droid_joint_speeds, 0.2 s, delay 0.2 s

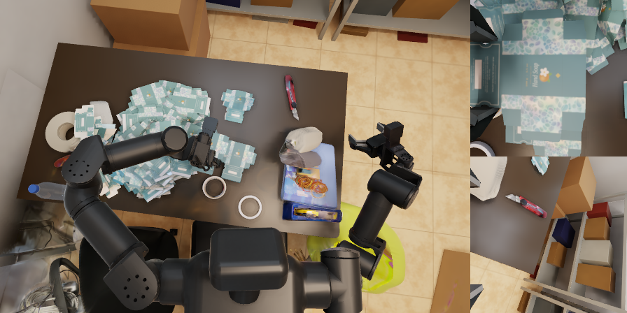R joints -3 -22 -28 -117 14 56 66, 466 -427 198, 75 32 -57, 39 -92 0, 107. L joints -93 46 -112 -110 157 36 67, 348 141 127, -3 3 -100, -24 -97 -2, 80. Camera 156 21 1220, 19 1 -98, 1 -100 0

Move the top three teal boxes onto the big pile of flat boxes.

[0.00, 0.00, 0.00, 0.00, 0.00, 0.00, 0.00, 0.00, -0.04, 0.14, -0.01, 0.02, -0.06, 0.16, -0.06, 0.35]
